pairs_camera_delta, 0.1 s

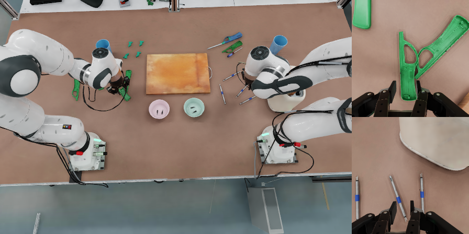R 418 -177 1118, 23 24 94, 46 83 -33, 30. L -323 -156 1173, 1 34 94, 81 -55 19, 41. Camera 1098, -1 -33 -94

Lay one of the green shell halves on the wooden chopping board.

R: position x=+21 y=+46 z=+16 rotation rx=+3.5 ry=+2.1 rz=-1.3 grip=-1 | L: position x=+0 y=+0 z=-2 rotation rx=+0.2 ry=-0.1 rz=+0.1 grip=+1
